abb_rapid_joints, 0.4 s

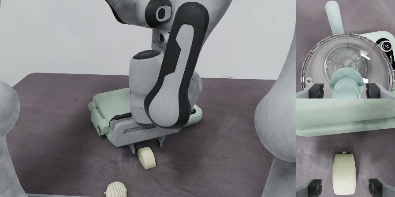R joints 28 14 17 -157 -27 170 91, 241 -5 58, 2 0 -100, 41 -91 1, 61. L joints -21 26 -13 -106 7 131 76, 536 -49 190, 0 0 -100, -93 -36 0, 51. Camera -335 -46 536, 87 6 -48, 6 -100 0
T_ROB_R: MoveAbsJ [28.5,13.5,16.5,-157.4,-26.6,170.3,91.3], vmax, fine, tool0;
T_ROB_R: g_MoveTo 60.7;
T_ROB_L: MoveAbsJ [-21.2,26.1,-13.1,-106.1,7.4,131.3,76.0], vmax, fine, tool0;
T_ROB_L: g_MoveTo 51.5;

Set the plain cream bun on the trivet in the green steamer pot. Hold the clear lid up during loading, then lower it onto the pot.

T_ROB_R: MoveAbsJ [34.0,20.1,9.9,-154.4,-31.2,173.5,94.9], vmax, fine, tool0;
T_ROB_R: g_MoveTo 62.4;
T_ROB_L: g_MoveTo 51.1;
